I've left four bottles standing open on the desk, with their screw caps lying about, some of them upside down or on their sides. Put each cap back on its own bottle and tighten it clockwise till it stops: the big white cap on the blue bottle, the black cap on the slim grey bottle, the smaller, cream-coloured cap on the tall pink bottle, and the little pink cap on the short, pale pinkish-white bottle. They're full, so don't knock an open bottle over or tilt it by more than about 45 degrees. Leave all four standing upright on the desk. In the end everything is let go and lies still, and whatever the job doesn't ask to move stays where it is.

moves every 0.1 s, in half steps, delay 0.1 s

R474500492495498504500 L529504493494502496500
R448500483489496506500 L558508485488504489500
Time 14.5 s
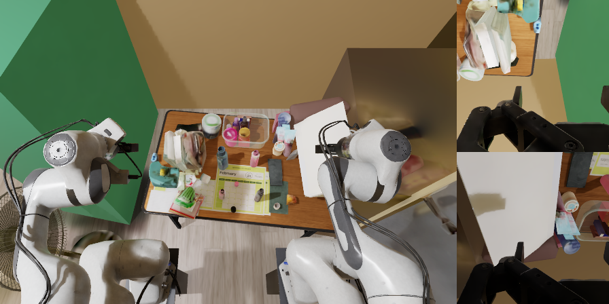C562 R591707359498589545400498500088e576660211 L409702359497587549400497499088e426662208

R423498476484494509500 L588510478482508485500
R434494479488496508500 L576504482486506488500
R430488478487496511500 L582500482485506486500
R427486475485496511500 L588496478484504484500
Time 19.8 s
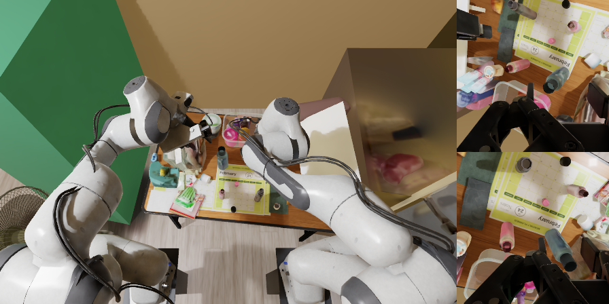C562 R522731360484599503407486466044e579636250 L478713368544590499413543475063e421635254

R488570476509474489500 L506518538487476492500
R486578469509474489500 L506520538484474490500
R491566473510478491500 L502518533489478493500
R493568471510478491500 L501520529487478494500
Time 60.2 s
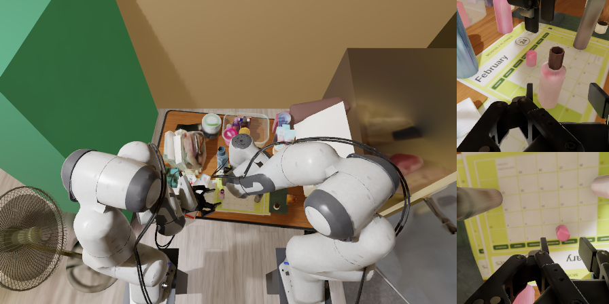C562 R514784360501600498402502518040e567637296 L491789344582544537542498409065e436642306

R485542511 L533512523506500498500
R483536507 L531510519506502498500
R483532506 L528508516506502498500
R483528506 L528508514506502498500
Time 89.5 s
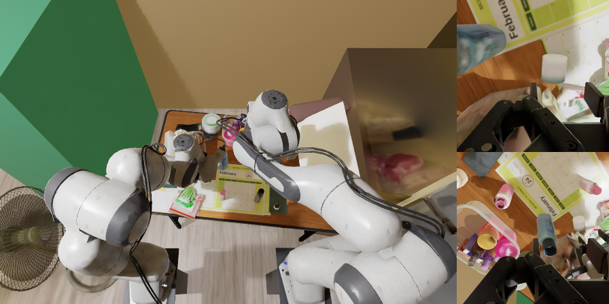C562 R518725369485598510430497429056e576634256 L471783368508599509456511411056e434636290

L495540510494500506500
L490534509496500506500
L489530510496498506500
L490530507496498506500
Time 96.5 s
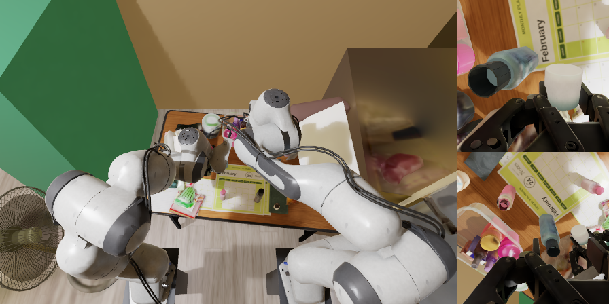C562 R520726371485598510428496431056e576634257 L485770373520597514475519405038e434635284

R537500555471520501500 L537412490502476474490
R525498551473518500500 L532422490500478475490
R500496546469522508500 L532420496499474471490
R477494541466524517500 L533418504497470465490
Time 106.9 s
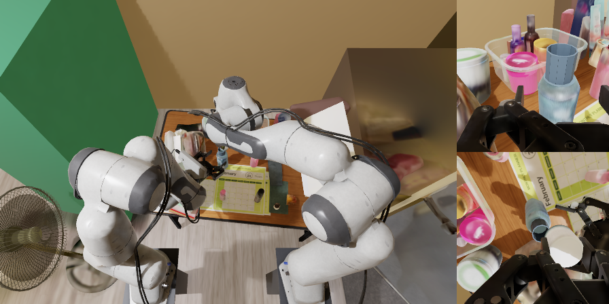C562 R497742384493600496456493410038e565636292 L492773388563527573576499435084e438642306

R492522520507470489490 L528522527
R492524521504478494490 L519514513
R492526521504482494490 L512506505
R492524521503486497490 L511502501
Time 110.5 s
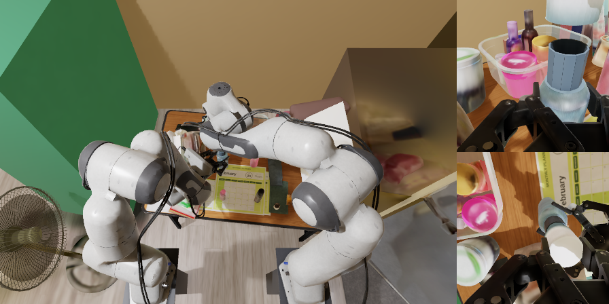C562 R494751389501600500475500403038e561640300 L497776392563527572575500434052e439646312

R502538499
R501540502
R499542503
R497544503
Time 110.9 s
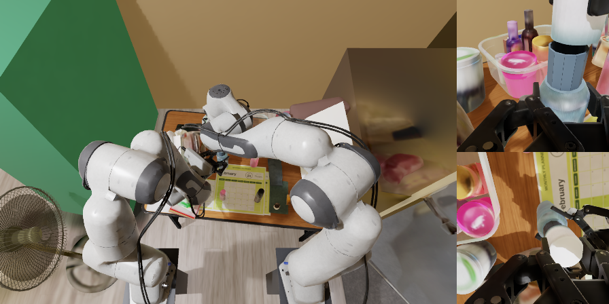C562 R495755388502600498475499403038e560641302 L497776392563528572575500434052e439646312

R497546503505502503490
R502546499
R504544501
R504538501
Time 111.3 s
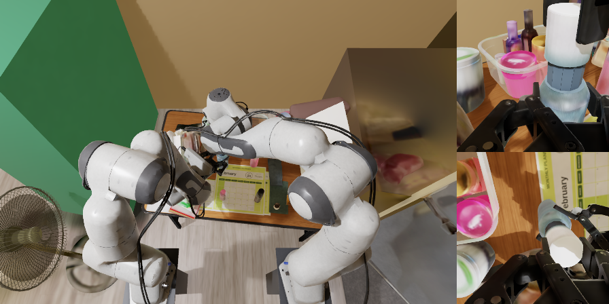C562 R494760389501600499476499403038e560642304 L497776392564528572575500434052e439646312

R504532501
R504524499505504503490 Le489502506
R504524499505504503490 Le487502506
R504526499505504503490
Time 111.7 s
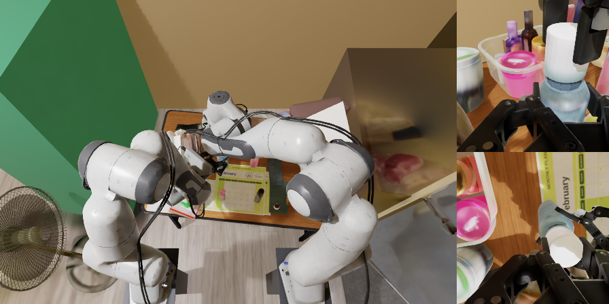C562 R494762389501600499477499403038e559642306 L497776392563527572575499434052e439646312

R504526501
R504522499
R504520499
R504520499
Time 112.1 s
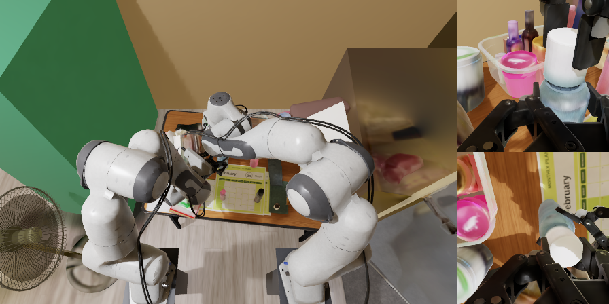C562 R494763389500600499477499403038e559642306 L497776392563527572576498434052e438646313

R504520499
R504520499
R504520499
R506520498
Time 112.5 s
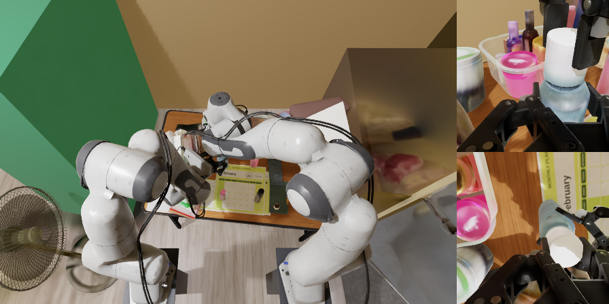C562 R494763389500600499476499403038e559642306 L496776392563527573575499434052e438646313

R506520498
R506520498
R504520499
R504520499
R504520499
R504520499
R504520499503530501490
R504520499502554499490
R504520499502574499490
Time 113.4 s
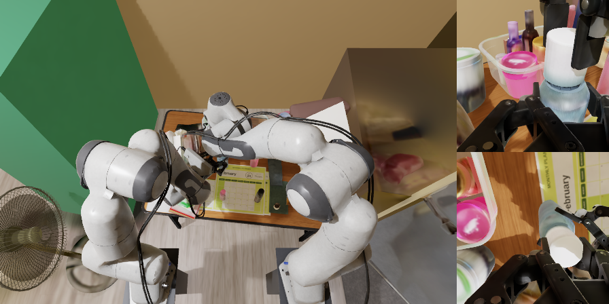C562 R494763389500600499470499405038e559642306 L496776392563527573575500434052e438646313

R504520499502582499490
R506520498502586499490
R506518498502588499490
R506518498502564499490
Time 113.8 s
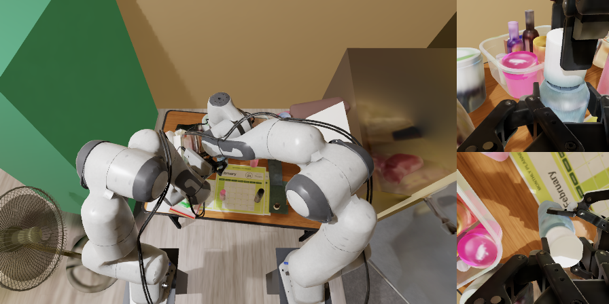C562 R494763389501600500436500423038e559642305 L496776392563527573575500434052e438646313

R506518498500540500490
R506518498501520502490
R506518498501512502490
R506518498501508502490
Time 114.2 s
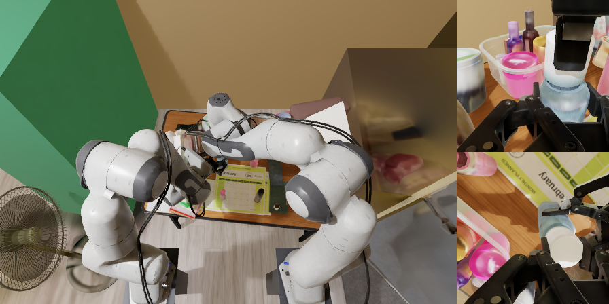C562 R494763389501600500423501437038e558642305 L496776392563527573575500434052e438646313

R506518498501508502490
R506518498501506502490
R506518498501506502490
R506518498501506502490
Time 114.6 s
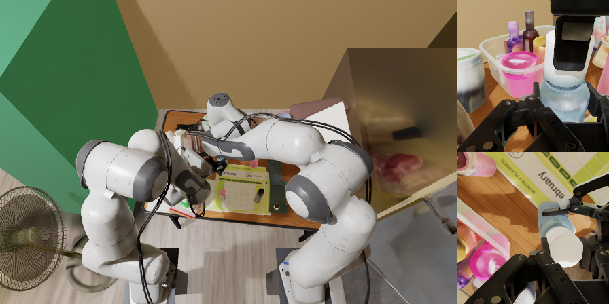C562 R494763389501600500422501437038e558642305 L496776392563527573575500434052e438646313

R506518498501506502490
R506518498501506502490
R506518498
R506518498
R506518498501530502490
R506518498501556502490
R506518498501576502490
R506518498501584502490
R506518498499588503490
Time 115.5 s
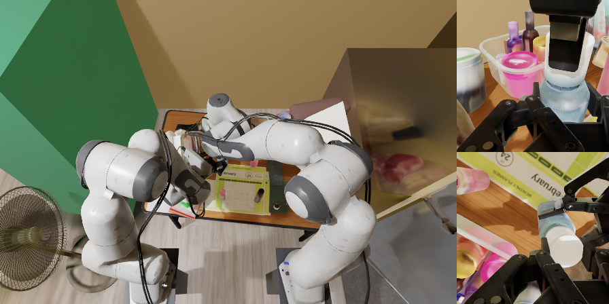C562 R494763389501600500409501458038e558642305 L496776392563527573575500434052e438646313

R506518498499590503490
R506518498499566503490
R504516499499540503490
R502514499499522503490
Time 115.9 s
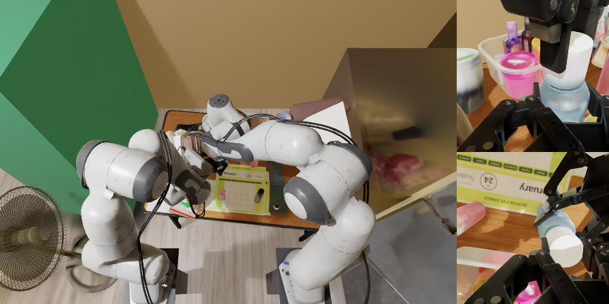C562 R495764389501600500400501494038e557642304 L497776392564527572575500434052e438646313

R502512499499514503490
R502512499499510503490
R502512499499506503490
R502512499
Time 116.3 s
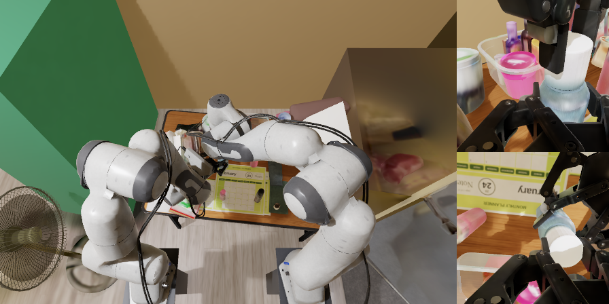C562 R495764389501600500400501500038e557642304 L497776392564527572575500434052e438646313

R502510499
R502510499
R502510499
R502510499
R502510499
R502510499
R502510499501530502490
R502510499501558502490
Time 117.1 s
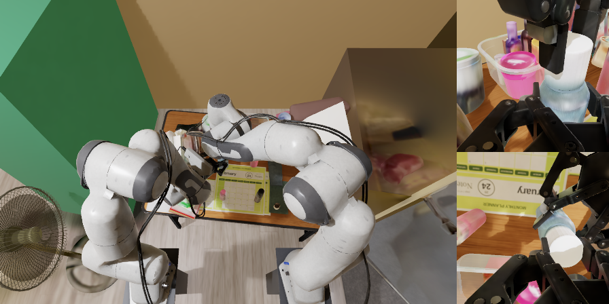C562 R495764389501600500400501503038e557642304 L497776392564527572575500434052e438646313

R502510499501578502490
R502508499500586500490
R502506499498592501490
R504506499498594501490
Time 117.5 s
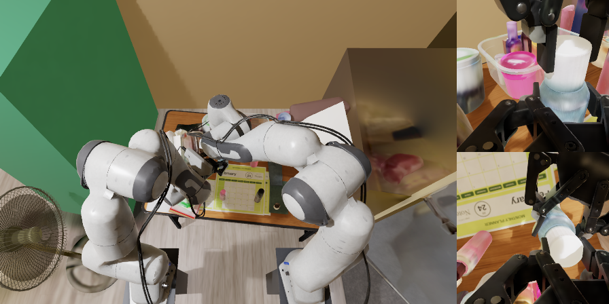C562 R494765389501600501407501538038e556642304 L497776392564527572575500434052e438646313

R504506499498594501490
R504506499498594501490
R504506499498596501490
R504506499498596501490
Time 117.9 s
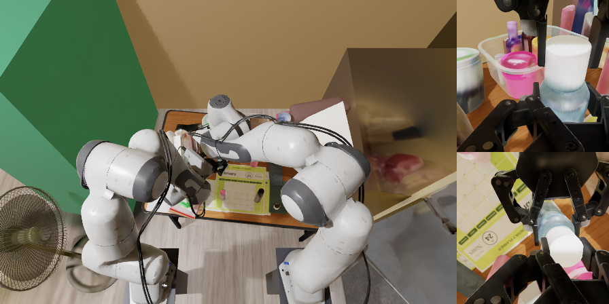C562 R494765389500600501440500580038e556642303 L497776392563527572575500434052e438646313

R504506499498596501490
R504506499498596501490
R506506498498596501490
R506506498498596501490
